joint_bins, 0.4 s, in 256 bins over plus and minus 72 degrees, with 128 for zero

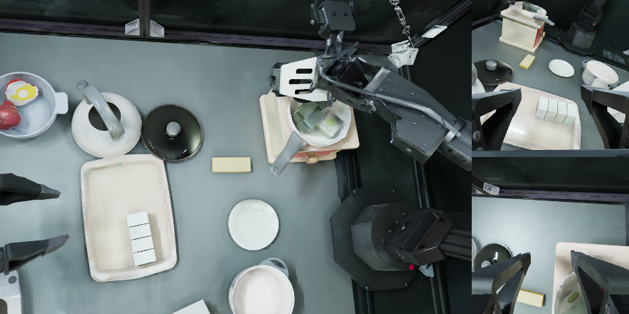R joints -47 -17 36 -14 39 47, 282 -240 155, 47 24 -85, 14 -97 -19, 48. L joints 6 -27 67 -8 -23 -11, 50 119 177, 14 -94 -30, -93 -23 28, 62. Camera 1 -1 774, 21 -22 -95, -5 -97 22

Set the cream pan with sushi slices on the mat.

128 122 120 142 156 75 90 128 128 128 128 128 128 255
